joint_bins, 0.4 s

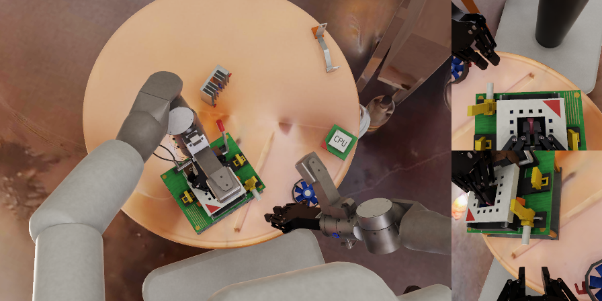R joints 5 52 -73 -90 69 -2 -1, 228 -113 62, 36 60 -71, 34 -80 -50, 23. L joints -61 -6 122 -31 -16 -44 -62, 312 -13 103, -49 -14 -86, -27 96 -1, 5. Camera 113 32 1304, 22 -7 -97, -30 -95 0

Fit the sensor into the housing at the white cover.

128 128 128 128 128 128 128 82 126 131 128 121 128 132 129 0
